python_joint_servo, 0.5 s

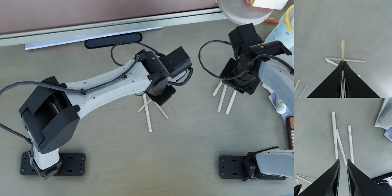R joints 15 86 57 -58 2 47, 251 -247 74, 6 -2 -100, -52 -85 -2, 19. L joints -55 114 85 -56 0 -10, 225 -16 54, 6 -8 -100, -72 -70 1, 4. Camera 1 -1 856, 25 2 -97, 2 -100 -2
right.servo_j([0.264, 1.508, 0.995, -1.008, 0.029, 0.814])
right.gripper.move(0.019)
left.servo_j([-0.967, 1.992, 1.491, -0.970, -0.002, -0.169])
left.gripper.move(0.004)

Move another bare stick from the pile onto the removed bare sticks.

left.servo_j([-0.867, 1.748, 1.143, -0.897, -0.003, -0.082])
left.gripper.move(0.000)
